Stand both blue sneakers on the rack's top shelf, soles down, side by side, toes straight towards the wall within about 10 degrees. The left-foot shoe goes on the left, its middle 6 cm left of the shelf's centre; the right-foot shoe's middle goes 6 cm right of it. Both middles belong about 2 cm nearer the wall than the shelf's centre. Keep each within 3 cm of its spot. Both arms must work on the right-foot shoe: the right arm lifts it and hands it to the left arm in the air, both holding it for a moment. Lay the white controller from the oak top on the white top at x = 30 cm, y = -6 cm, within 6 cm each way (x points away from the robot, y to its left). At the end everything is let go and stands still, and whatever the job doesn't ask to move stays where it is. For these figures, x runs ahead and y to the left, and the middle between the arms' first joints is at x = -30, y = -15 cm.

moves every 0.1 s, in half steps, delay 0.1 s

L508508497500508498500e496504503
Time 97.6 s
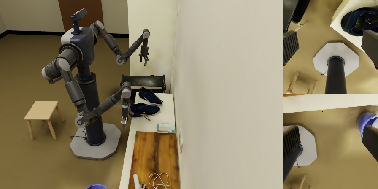C536 R473771528493600502483501401074e419737512 L504758733492600501554505416074e458732718

L522532481499534496500e487518508
L537562461499562494500e476532519
L539592436499584496500e465544527
L526616412496598499500e458550532
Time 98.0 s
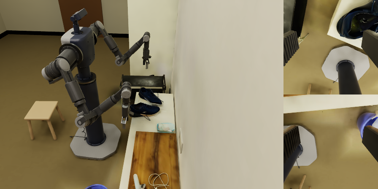C536 R473771528493600502483501401074e419737512 L513769725499600502515503401074e454738722

L499632391490602501500e452552535
L469638383487596506500e450550533
L444630391487582508500e454542529
L437602414487562508500e461532522
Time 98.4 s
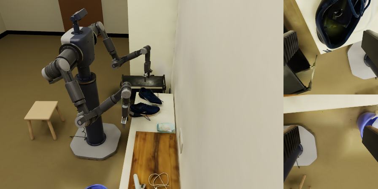C536 R473771528493600502483501401074e419737512 L513792704498600496453495412074e447745727

L450564446491538507500e475520512
L473528480497514505500e490508503
L489506493
L493502495
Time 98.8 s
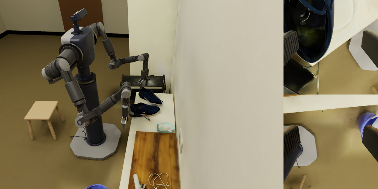C536 R473771528493600502483501401074e419737512 L506804695494599492434490425074e442750730

L493502495
L493500495
L495500497
hold
L498512498500500502466
L498524498500500502466
L496528499500500500475
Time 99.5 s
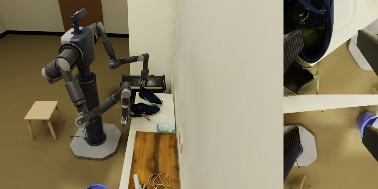C536 R473771528493600502483501401074e419737512 L505806694493599492434489425045e442750731

L496526499500500500495e502504528
L496528499500500502505e507500533
L499528506
L496528503
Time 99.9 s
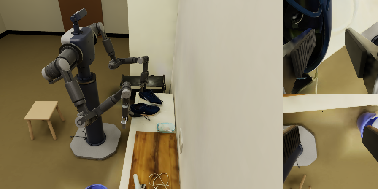C536 R473771528493600502483501401074e419737512 L505811693493599491434489426038e442750734

L496528499
L496530499e501502520
L496530499e503500522
L497520506
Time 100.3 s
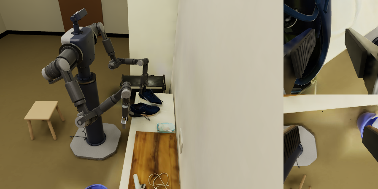C536 R473771528493600502483501401074e419737512 L504817693493599491434488426038e441751737

L496520503
L498524498
L495526497
L496516499500500500462e504500512
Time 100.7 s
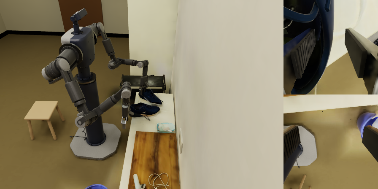C536 R473771528493600502483501401074e419737512 L504821693492599491434489425038e441752738

L498504500500500500462e506498511
L501500504502500500474
L500500500500500500493
L500500498500500500493
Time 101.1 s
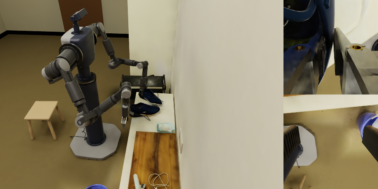C536 R473771528493600502483501401074e419737512 L504823693492599492434489425008e441751739

L500500500500500500493
L500480500
L500460500
L501438510500498500493
L501422524500496500493
L500428544500490498493
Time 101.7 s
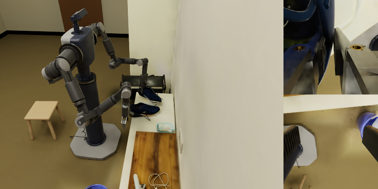C536 R473771528493600502483501401074e419737512 L502811695491599492435488425008e442751741

L499434565500484498493
L497444567498486498493e497500537
L497448565498486498493
L497464549502490500493
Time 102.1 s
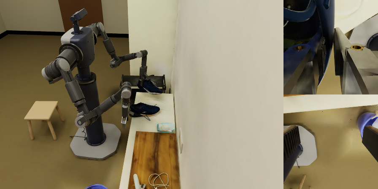C536 R473771528493600502483501401074e419737512 L502800707493599491443488419008e442751745

L500474532500494500493
L500486516
L503496506
hold
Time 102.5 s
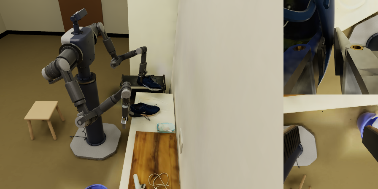C536 R473771528493600502483501401074e419737512 L501796713493599490446488416008e442750749

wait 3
L501512518500496500493e493502511
L502546568501490506493e480506541
L497584636500480512493e465508580
L492606699500470512493e449504612
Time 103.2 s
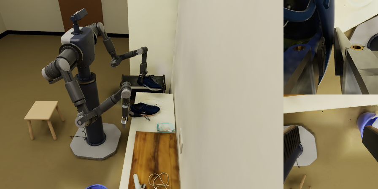C536 R473771528493600502483501401074e419737512 L502804726490599488452485413008e438751758

L483604751501464508493e435496630
L473588781503460504493e432482635
L468562787506460497493e433470627
L469530771509464491493e441464611
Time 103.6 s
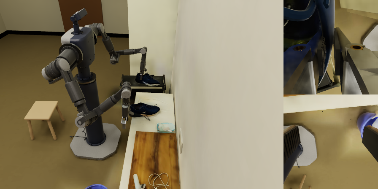C536 R473771528493600502483501401074e419737512 L498823780492599486477484404008e426748781

L472508718509472491493e453466585
L478500632505482495493e475476550
L492496556502492498493e491488521
L498498512
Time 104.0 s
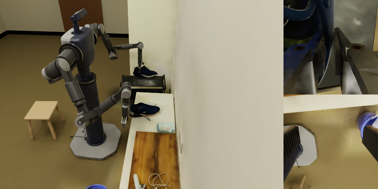C536 R473771528493600502483501401074e419737512 L495824811499599489491489401008e419744794

hold
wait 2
L500512500
L500524500
L498530500
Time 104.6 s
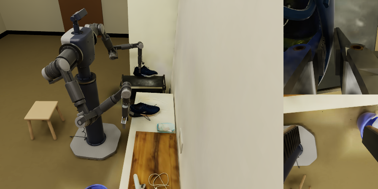C536 R473771528493600502483501401074e419737512 L495825811500599489490489401008e419743794

L498528498
L500526498
L500528498
L500526498
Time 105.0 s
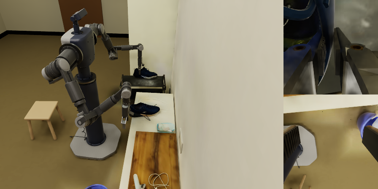C536 R473771528493600502483501401074e419737512 L495832811499599489490489401008e419744794

L498516498500502500527
L498504500500502500527
L500500500502500500523
L500500500500500500506
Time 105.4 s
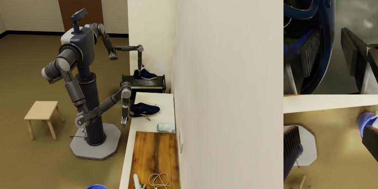C536 R473771528493600502483501401074e419737512 L495833811500599490489490401032e419744793

hold
hold
hold
L500474502
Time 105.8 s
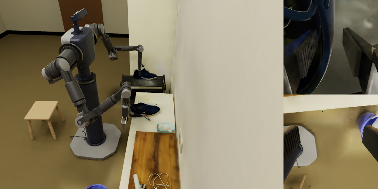C536 R473771528493600502483501401074e419737512 L495834811499599489489489401032e419744793

L501450506
L506420503502498500500
L508398499
L518400467505494503500
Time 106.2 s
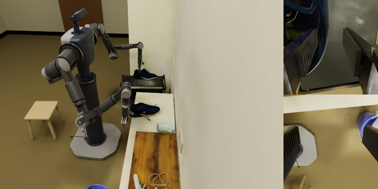C536 R473771528493600502483501401074e419737512 L495819810498599489490489401032e421743794

L524412442509490507500
L531418421509492507500
L530428413507492505500
L531428407507492507500
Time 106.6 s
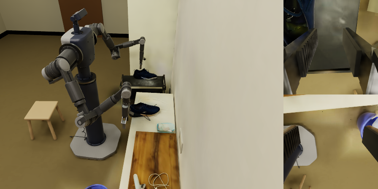C536 R473771528493600502483501401074e419737512 L499801797493600496500496400032e430742790

L532430409507490507500
L534426408507490507500
L533426406507490507500
L532428409507492507500
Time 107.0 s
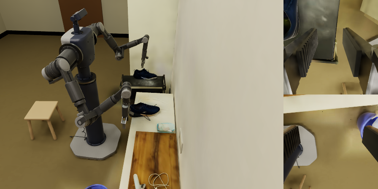C536 R473771528493600502483501401074e419737512 L504786779486599502510503401032e444739779

L530434413507492507500
L525448432505494505500
L519462451502498502500
L509482477e518494471
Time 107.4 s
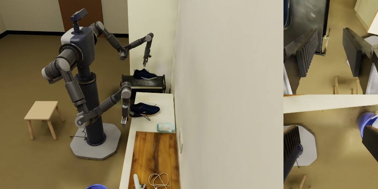C536 R473771528493600502483501401074e419737512 L508776765481598505515508401032e455735769

L503496492e506500485
hold
hold
hold
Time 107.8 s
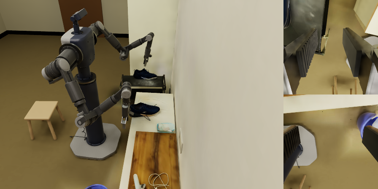C536 R473771528493600502483501401074e419737512 L509775764482598505515508401032e457735766

R503502506502502500500e501502504
R507510519504510501500e502506514
R513520539508518501500e504512528
R519532564512526502500e504518544
R522540584515532506500e506522556
R522544598517536508500e507524566
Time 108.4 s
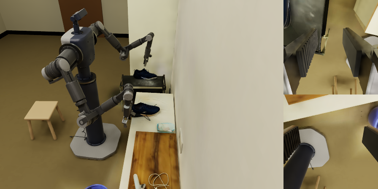C536 R477777539493599511464508407074e419740520 L509775764482598505515508401032e457735766

R522548616522542511500e505526578
R520550628522546515500e504524586
R517546635521548519500e502520589
R511544648521548521500e499518593
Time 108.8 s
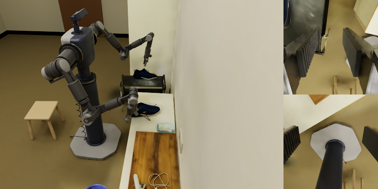C536 R482787564490595529432515428074e420745536 L509775764482598505515508401032e457735766

R505542653522546525500e495514596
R499538654522544527500e493510594
R495530650518542528500e492506590
R488522643516538530500e490502584
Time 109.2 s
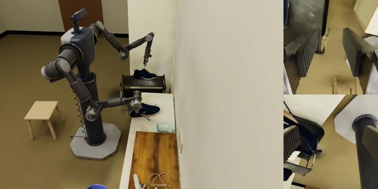C536 R484796594486588546409507458074e420747554 L509775764482598505515508401032e457735766

R486516633514534528500e491498578
R486510615512528525500e489496566
R485506593511520521500e491496552
R488504572508516517500e493496539
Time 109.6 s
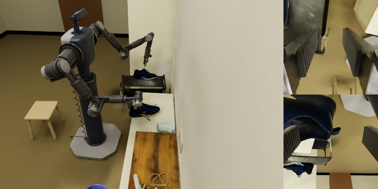C536 R481799618482580557402492479074e418746567 L509775764482598505515508401032e457735766

R492500544503510510500e495498525
R496498517e497500508
hold
hold
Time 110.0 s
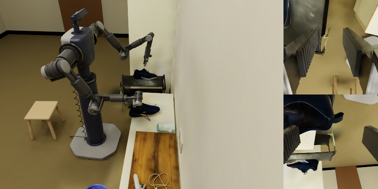C536 R480799623481578559402488484074e417746571 L509775764482598505515508401032e457735766

hold
hold
R497510506500500500461
R496520513500500500461
R494524517500500500472
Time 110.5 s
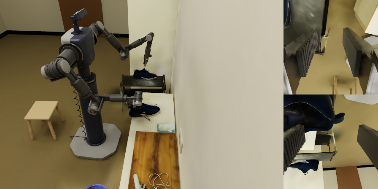C536 R480800624481579559402488484045e417747571 L509775764482598505515508401032e457735766

R492524517500498500491e495506480
R493514511500498500505e500506472
R494518503
R495522511
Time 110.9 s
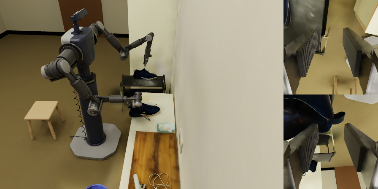C536 R479804628481578559402488484034e416748569 L509775764482598505515508401032e457735766

R494522517
R492522517e496504488
R492522517e498504482
R493526511
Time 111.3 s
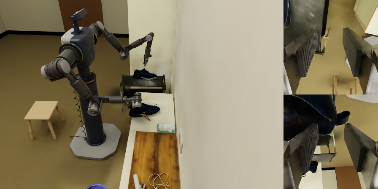C536 R478809632481578559402488483034e415748569 L509775764482598505515508401032e457735766

R494522513
R492520515
R492522517
R492522517e500502488
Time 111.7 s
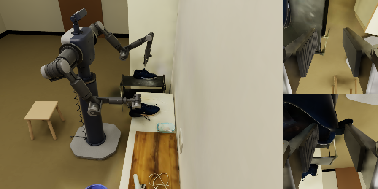C536 R477814634481579559402488484034e414749568 L509775764482598505515508401032e457735766

R496514513e503500481
R498508498500500500466
R500502498500500500466
R500502498500500500477
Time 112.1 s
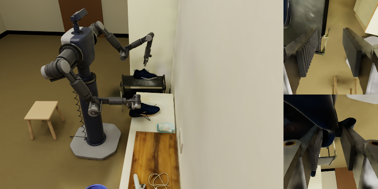C536 R476815636481578559402488483017e414749567 L509775764482598505515508401032e457735766

R500500500500500500489
R500500500500500500489
R500500500500500500489
R500474500
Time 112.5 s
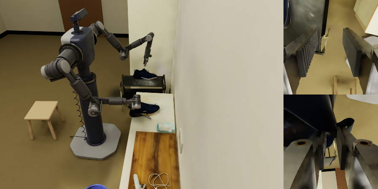C536 R476816636481578559402488484012e414749567 L509775764482598505515508401032e457735766

R500448500
R503424524500502498490
R504410546500506498490
R504436546e509492507
